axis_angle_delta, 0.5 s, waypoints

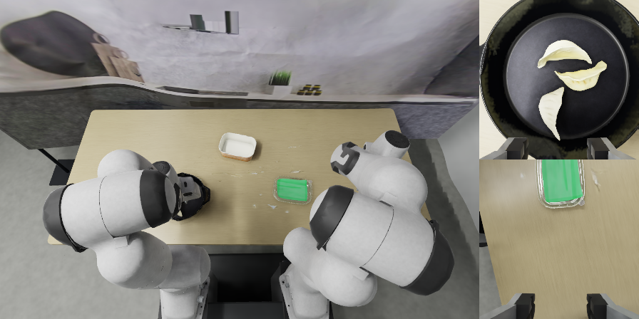R 309 -430 207, 0 1 -100, 97 -25 0, 42. L 279 265 92, -3 0 -100, 23 -97 -1, 46. Camera -121 5 1142, 49 1 -87, -1 -100 -1

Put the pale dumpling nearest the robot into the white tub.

right rotation: 0.60 -0.34 0.73 0.1; gripper: 4.4
left position: 1.0 1.5 -5.2; rotation: -0.01 -0.24 -0.97 5.3; gripper: 4.6
